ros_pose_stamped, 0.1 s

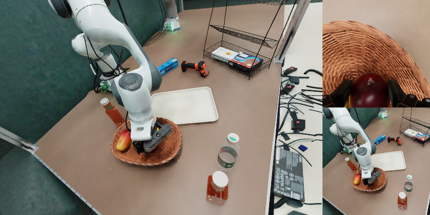R 542 -362 59, -3 -10 -100, -28 -95 10, 64. Camera 824 -542 635, -46 51 -73, 86 46 -21
pose: {position: {x: 0.5423, y: -0.3617, z: 0.0587}, orientation: {x: 0.989, y: -0.142, z: -0.006, w: 0.049}}
gripper: {position: 0.0639}

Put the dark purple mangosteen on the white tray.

pose: {position: {x: 0.5437, y: -0.3622, z: 0.0789}, orientation: {x: 0.989, y: -0.141, z: -0.010, w: 0.051}}
gripper: {position: 0.0232}
